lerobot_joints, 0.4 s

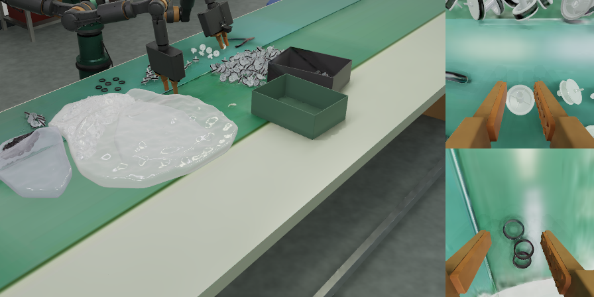R joints 166 -118 80 26 8 -98 128, 602 -143 27, 3 12 -99, 99 -13 2, 40. L joints -109 -108 126 -108 21 121 -28, 493 263 35, 31 9 -94, 4 -100 -8, 22. Camera 1802 -1306 826, -55 65 -53, 77 64 0
{"right_j1.pos": 165.5, "right_j2.pos": -117.7, "right_j3.pos": 79.9, "right_j4.pos": 26.1, "right_j5.pos": 7.9, "right_j6.pos": -98.3, "right_j7.pos": 128.2, "right_grip.pos": 56, "left_j1.pos": -109.1, "left_j2.pos": -107.9, "left_j3.pos": 126.2, "left_j4.pos": -108.0, "left_j5.pos": 21.3, "left_j6.pos": 121.0, "left_j7.pos": -28.0, "left_grip.pos": 30}

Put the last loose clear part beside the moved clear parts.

{"right_j1.pos": 165.7, "right_j2.pos": -117.2, "right_j3.pos": 77.6, "right_j4.pos": 25.2, "right_j5.pos": 10.2, "right_j6.pos": -97.8, "right_j7.pos": 128.7, "right_grip.pos": 57, "left_j1.pos": -108.7, "left_j2.pos": -107.7, "left_j3.pos": 126.2, "left_j4.pos": -107.9, "left_j5.pos": 21.3, "left_j6.pos": 120.8, "left_j7.pos": -28.0, "left_grip.pos": 14}
